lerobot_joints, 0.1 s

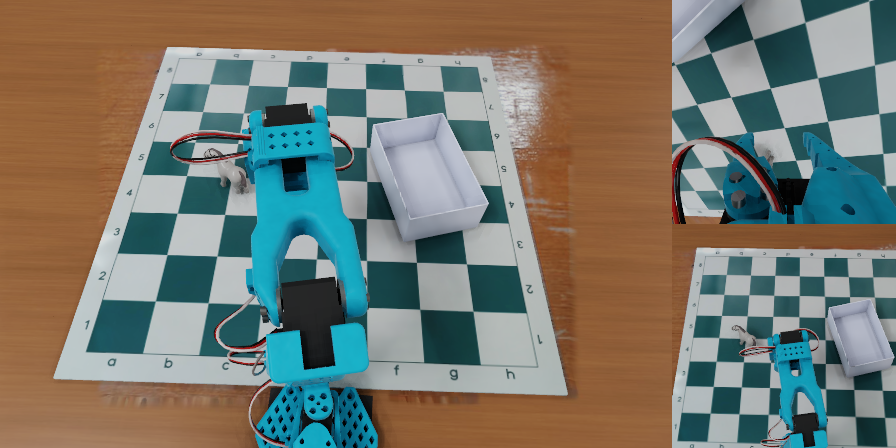R joints -12 -14 21 73 -24, 196 39 87, 24 6 -97, -94 25 -22, 39. Camera -82 -14 476, 54 3 -84, 7 -100 2
{"j1.pos": -12.4, "j2.pos": -14.4, "j3.pos": 20.8, "j4.pos": 72.6, "j5.pos": -23.7, "grip.pos": 34}

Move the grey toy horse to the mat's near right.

{"j1.pos": -14.5, "j2.pos": -10.1, "j3.pos": 16.4, "j4.pos": 73.1, "j5.pos": -27.4, "grip.pos": 34}
